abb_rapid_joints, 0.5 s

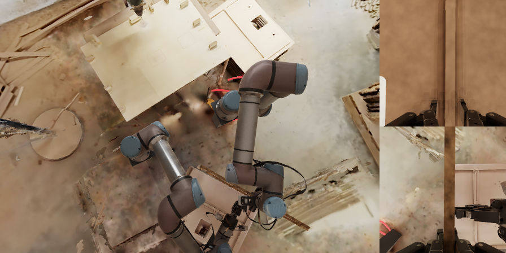R joints -122 -91 99 -99 -90 -247, -481 -163 714, 0 0 -100, -59 81 0, 13. L joints 277 -31 62 -26 -29 -95, -508 -133 544, 59 -80 4, -1 4 100, 34. Camera -201 51 1894, 14 -6 -99, -42 -91 0
T_ROB_R: MoveAbsJ [-121.9,-90.8,99.3,-98.9,-89.6,-247.0], vmax, fine, tool0;
T_ROB_R: g_MoveTo 13.5;
T_ROB_L: MoveAbsJ [277.4,-31.4,62.3,-25.8,-29.5,-94.6], vmax, fine, tool0;
T_ROB_L: g_MoveTo 34.2;

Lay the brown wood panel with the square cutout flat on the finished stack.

T_ROB_R: g_MoveTo 0.0;
T_ROB_L: MoveAbsJ [278.6,-32.3,63.6,-26.3,-28.3,-94.8], vmax, fine, tool0;
T_ROB_L: g_MoveTo 33.8;
